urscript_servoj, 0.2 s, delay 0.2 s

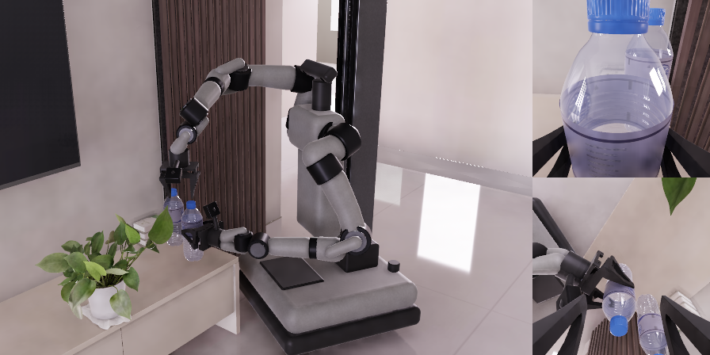R joints -100 5 -83 -68 62 72 -43, 494 32 265, 0 0 -100, 90 -43 0, 62. L joints 19 31 -28 -123 8 -1 -28, 441 -67 102, 50 -87 -2, -87 -50 1, 65. Torso joints 120. Base. Camera 883 1637 913, -36 -87 -34, -93 38 0
servoj([-1.7526, 0.0795, -1.4401, -1.1888, 1.0831, 1.2640, -0.7487]) # right
rq_move(80) # right
servoj([0.3256, 0.5489, -0.4808, -2.1526, 0.1327, -0.0210, -0.4806]) # left
rq_move(71) # left
set_torso([0.120])
set_base([0.000, 0.000, 0.0000])

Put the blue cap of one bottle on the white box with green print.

servoj([-1.7526, 0.0795, -1.4393, -1.1888, 1.0836, 1.2640, -0.7470]) # right
servoj([0.3076, 0.6074, -0.3795, -2.1596, 0.2296, -0.0060, -0.5329]) # left
rq_move(102) # left
